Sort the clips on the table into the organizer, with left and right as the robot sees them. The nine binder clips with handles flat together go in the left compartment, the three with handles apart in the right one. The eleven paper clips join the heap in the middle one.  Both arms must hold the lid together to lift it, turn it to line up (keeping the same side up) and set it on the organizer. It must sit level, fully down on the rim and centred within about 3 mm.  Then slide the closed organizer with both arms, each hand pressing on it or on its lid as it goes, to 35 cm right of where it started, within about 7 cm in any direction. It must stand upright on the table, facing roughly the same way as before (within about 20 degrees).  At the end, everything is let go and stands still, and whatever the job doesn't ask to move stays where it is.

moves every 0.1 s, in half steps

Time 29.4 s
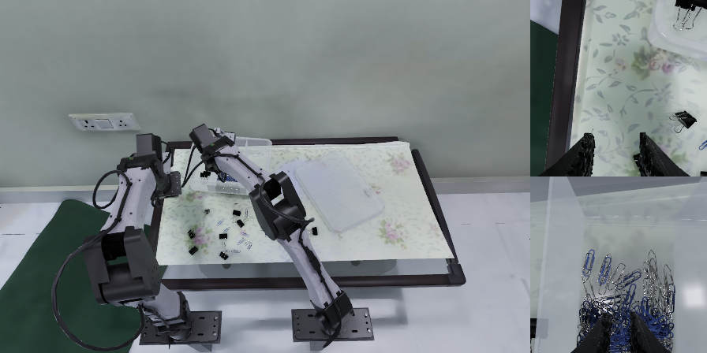C555 R459714416507586551599500487015 L422695376492594533599503516030

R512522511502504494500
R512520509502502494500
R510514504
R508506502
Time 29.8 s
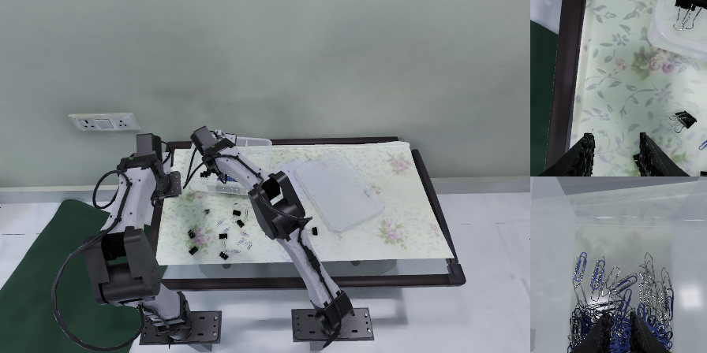C555 R460716417509586551599498487015 L422695376492594533599503516030

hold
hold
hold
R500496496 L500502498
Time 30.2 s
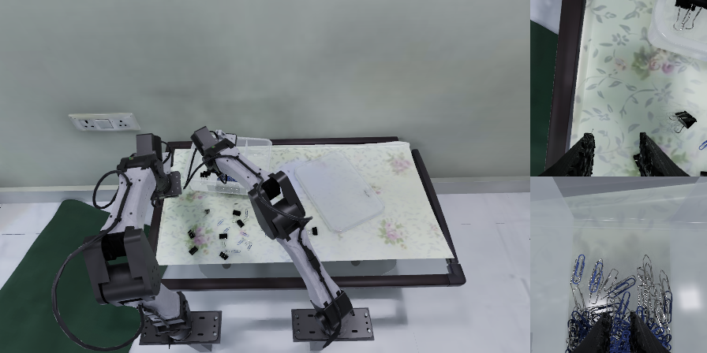C555 R461717417510585552599497486015 L422695376492594533599503516030

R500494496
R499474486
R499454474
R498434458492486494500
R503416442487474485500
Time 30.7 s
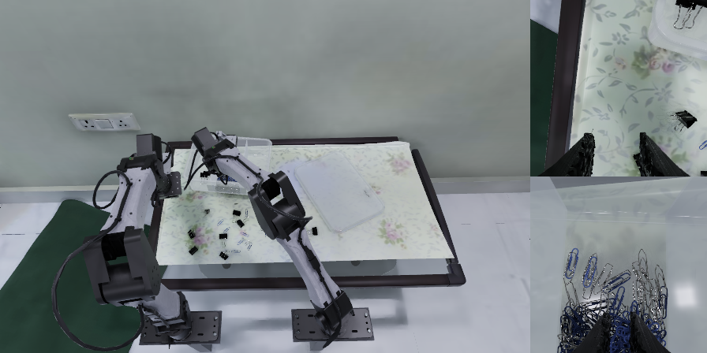C555 R462718416511586550599495487015 L422696376492594532599503516030

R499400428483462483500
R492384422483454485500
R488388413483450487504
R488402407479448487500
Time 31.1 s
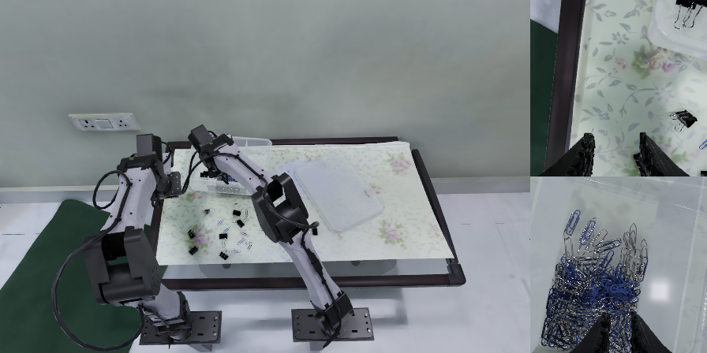C555 R463711408514589544598482505016 L422696376492594532599503516030

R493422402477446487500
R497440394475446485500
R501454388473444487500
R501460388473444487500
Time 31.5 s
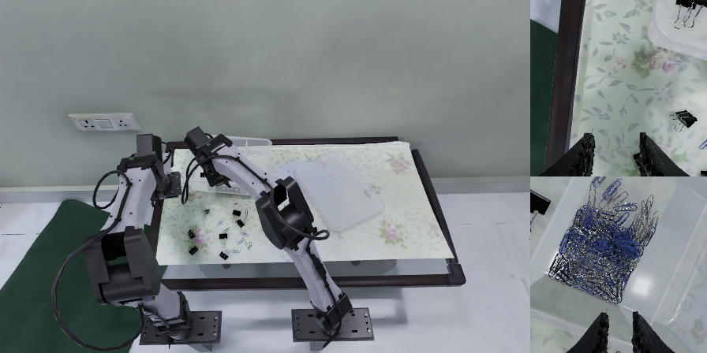C555 R463705396513592538591474533018 L422696376492594532599503516030

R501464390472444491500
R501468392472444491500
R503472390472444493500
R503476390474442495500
